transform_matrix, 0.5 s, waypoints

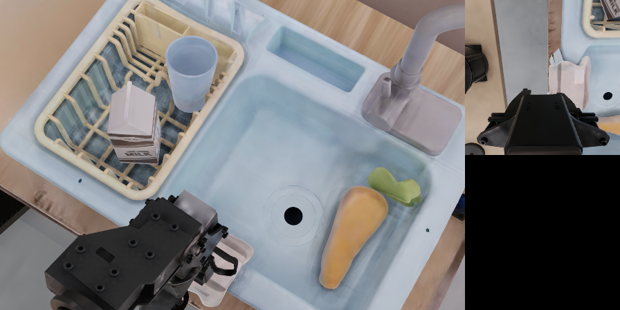R 173 -22 92, -1 0 -100, 100 -2 -1, 27. Camera 91 -119 710, 31 19 -93, 51 -86 0
matrix: 0.025 1.000 -0.010 0.173 1.000 -0.025 -0.001 -0.022 -0.001 -0.010 -1.000 0.092; gripper: 0.027

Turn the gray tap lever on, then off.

matrix: 0.589 0.796 0.141 0.266 0.781 -0.605 0.156 -0.058 0.210 0.018 -0.978 0.127
